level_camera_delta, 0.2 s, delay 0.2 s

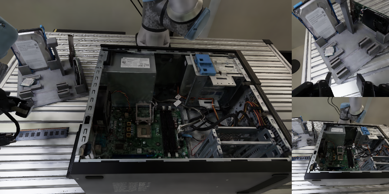R -319 389 302, -14 75 65, 92 34 -18, 51. Camera 469, 5 76 65, 100 -7 0

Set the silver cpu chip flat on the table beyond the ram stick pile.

R458503576495463461501
